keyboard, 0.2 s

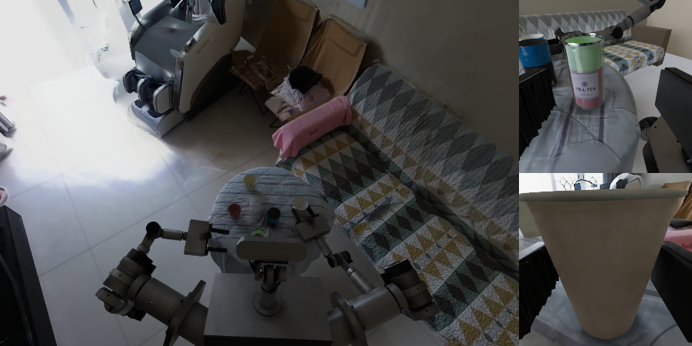R 226 1287 663, -40 7 92, 92 2 40, 65. L -130 1204 462, 98 19 -5, -5 0 -100, 72. Camera 1333, 1 83 56, 100 -2 0

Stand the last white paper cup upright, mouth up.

R> a1 r3 w1 i1 x3
